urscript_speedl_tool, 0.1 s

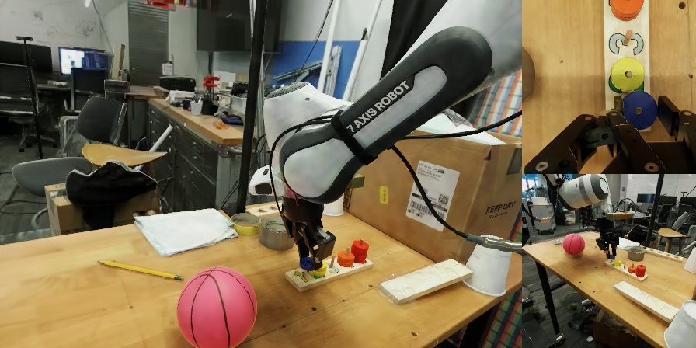R 137 347 568, 28 95 16, 52 -1 -85, 35. Camera 406, 3 30 95, 99 -10 0

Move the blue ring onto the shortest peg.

speedl(in_tool([-0.003, 0.000, 0.014, 0.00, 0.00, 0.00]), a=5)
rq_move(178)
